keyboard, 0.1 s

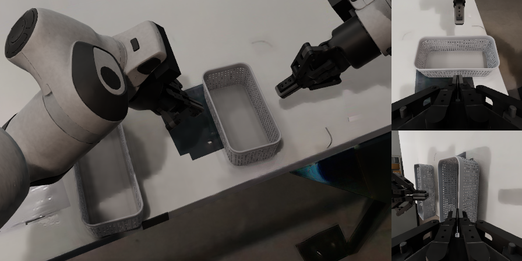R 155 770 590, -78 59 -23, 56 81 17, 1. L -6 765 546, 63 75 20, 30 0 -95, 1. Camera 859, 0 84 55, 100 0 0

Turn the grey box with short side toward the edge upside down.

R> x1 L> x1
